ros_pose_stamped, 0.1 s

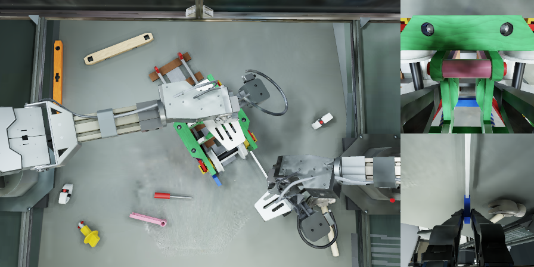R -84 -220 53, -42 -26 -87, 53 -85 0, 9. L 112 -32 102, 0 0 -100, -85 -53 0, 53. Camera -4 0 845, 13 -1 -99, 1 -100 1
right_pose: {position: {x: -0.0837, y: -0.2201, z: 0.0530}, orientation: {x: 0.929, y: 0.266, z: -0.247, w: 0.072}}
right_gripper: {position: 0.0089}
left_pose: {position: {x: 0.1118, y: -0.0318, z: 0.1021}, orientation: {x: -0.875, y: 0.484, z: -0.001, w: 0.001}}
left_gripper: {position: 0.0530}

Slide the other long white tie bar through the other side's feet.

right_pose: {position: {x: -0.0843, y: -0.2202, z: 0.0534}, orientation: {x: 0.939, y: 0.268, z: -0.206, w: 0.061}}
right_gripper: {position: 0.0065}
left_pose: {position: {x: 0.1118, y: -0.0316, z: 0.1020}, orientation: {x: -0.875, y: 0.484, z: -0.001, w: 0.002}}
left_gripper: {position: 0.0460}
